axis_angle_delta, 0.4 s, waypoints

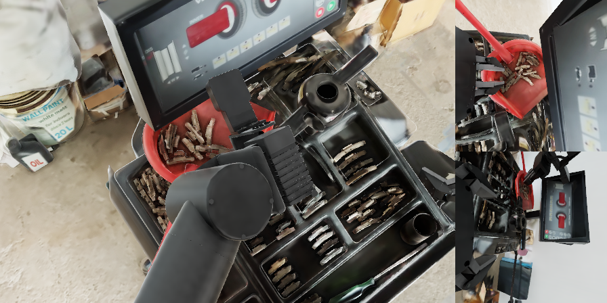R 356 -231 153, 95 15 -26, 16 -99 1, 107. L 529 46 127, 48 -3 -88, -13 -99 -4, 23. Camera 292 234 809, 34 -26 -90, -58 -81 1

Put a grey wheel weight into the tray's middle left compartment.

left position: 1.9 -0.1 -0.7; rotation: 0.04 -0.28 0.96 24.9; gripper: 1.7
